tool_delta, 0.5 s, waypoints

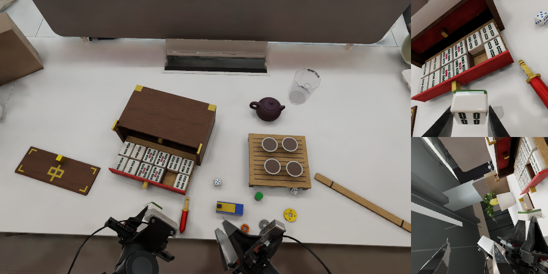R 39 577 64, -66 0 75, -29 93 -25, 43. L -132 667 111, 13 51 85, 76 50 -42, 32. Camera 750, 0 90 44, 100 0 0

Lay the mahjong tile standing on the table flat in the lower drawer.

R500500500500500500501 L514504512492493547468
